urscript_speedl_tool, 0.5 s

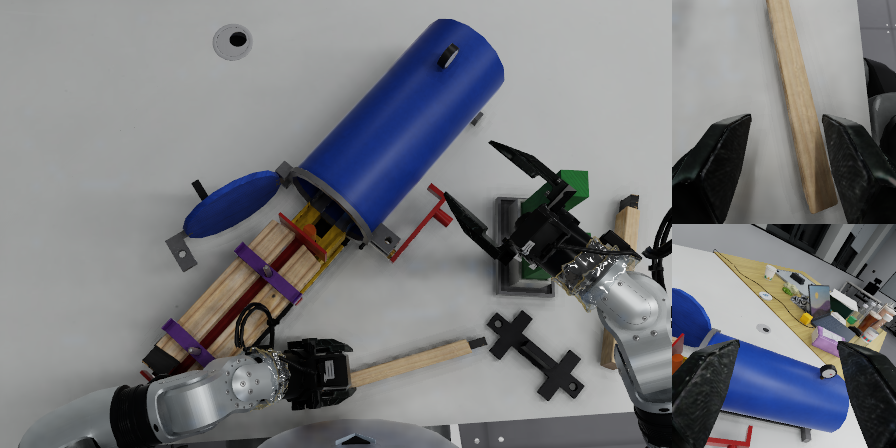R 133 555 176, -70 8 71, 62 -43 66, 60. L 13 781 -3, 70 71 6, 9 0 -100, 43. Camera 839, 0 97 23, 100 0 0

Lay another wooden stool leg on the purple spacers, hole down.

speedl(in_tool([0.000, 0.000, 0.000, 0.00, 0.00, 0.00]), a=5) # right
rq_move(67) # right
speedl(in_tool([0.000, 0.004, 0.018, 0.00, 0.00, 0.00]), a=5) # left
rq_move(118) # left
